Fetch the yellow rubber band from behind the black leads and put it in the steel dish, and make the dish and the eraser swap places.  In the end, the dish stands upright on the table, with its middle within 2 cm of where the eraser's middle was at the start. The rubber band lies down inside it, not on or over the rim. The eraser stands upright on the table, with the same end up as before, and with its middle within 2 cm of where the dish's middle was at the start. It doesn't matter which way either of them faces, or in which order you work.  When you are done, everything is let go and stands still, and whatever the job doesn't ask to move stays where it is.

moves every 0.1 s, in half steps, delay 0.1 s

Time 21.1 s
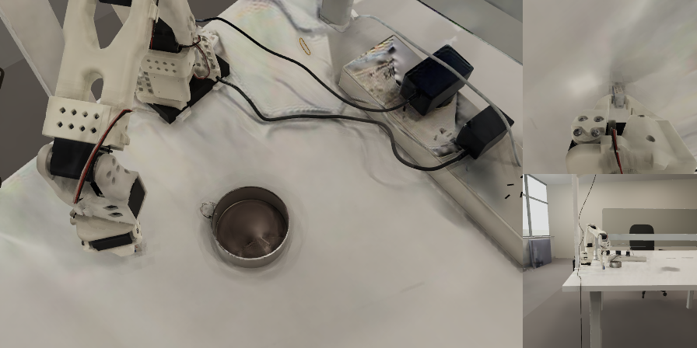C563 R464625294501600500476500597011

R499516501
R499510501500500500490
R499502499
R501498496497500500504
R501498496
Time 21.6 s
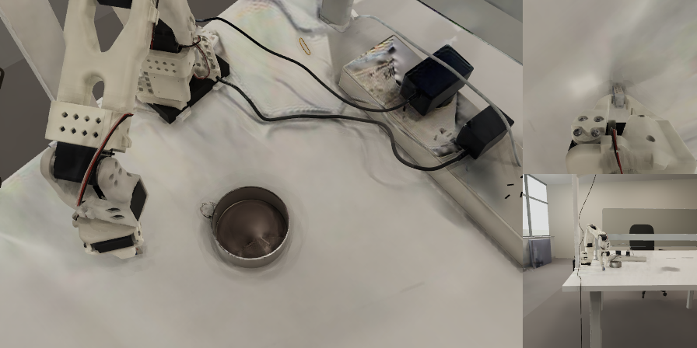C563 R464626294501600500476500597011

hold
R499502499500500500490
hold
R497500503500500500519
R497498508500500500519
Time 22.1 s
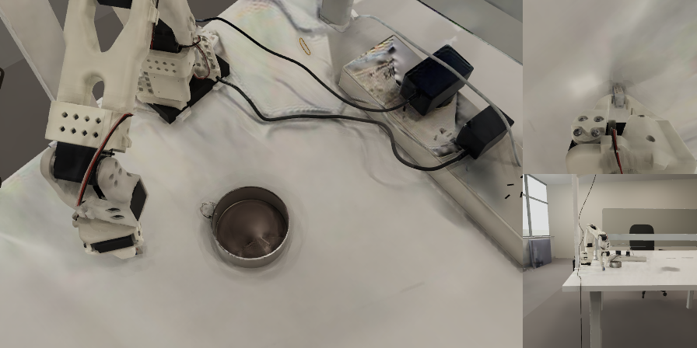C563 R464626294501600500476500597012

R494472506497500500516
R494446503
R506444500
R517456500493502501500
R538476519497500500500
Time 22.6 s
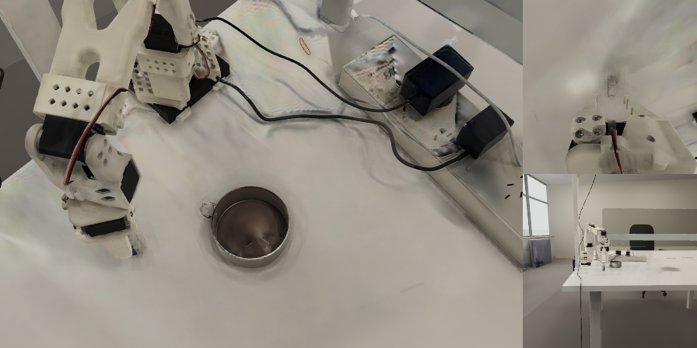C563 R464619296501600502476499597029

R556486529
R548496532503500500500
R548498526
R558498530497500500500
R559498532
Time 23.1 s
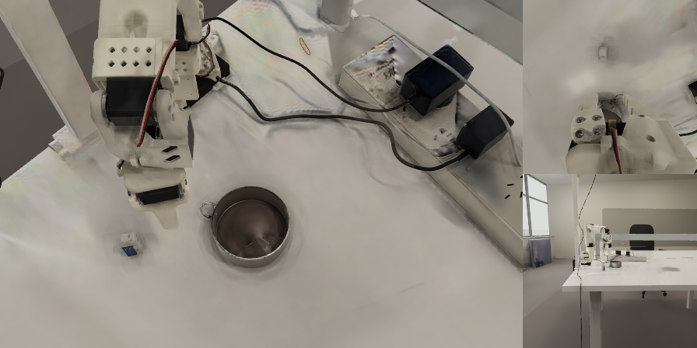C563 R476616302500600502477498597029

R549502528
R541504522
R535504516
R530502513
R524502510
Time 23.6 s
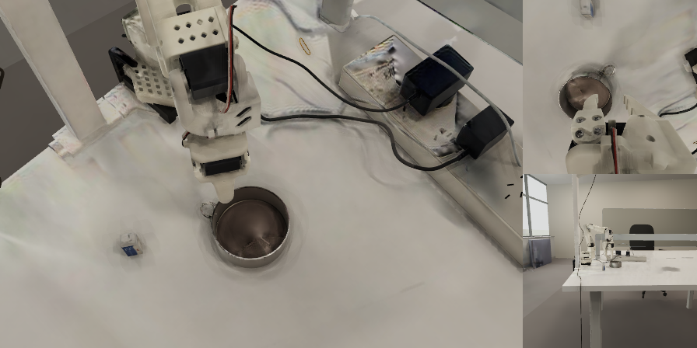C563 R487617309499600503477497597029

R514500503
R507506502
R507510502
R507512504500500500500
R507512504
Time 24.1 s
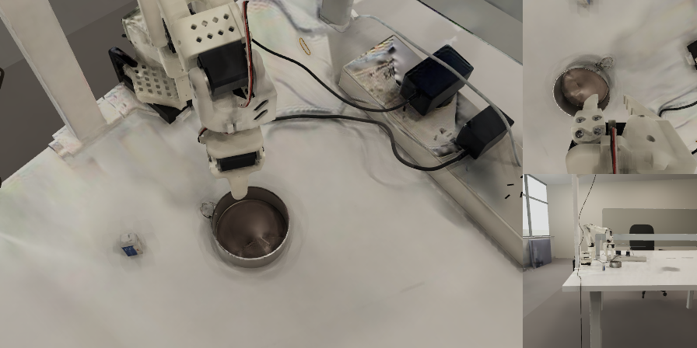C563 R489618310499600502476498597029

R506510503
R503504500
R501498496
R501498496
hold
hold
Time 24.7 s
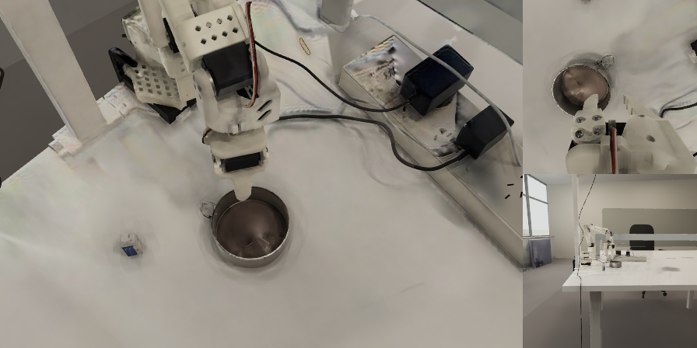C563 R490619310499600501476499597029

hold
R504516499
R507528499
R506532503
R506524503
R503516497
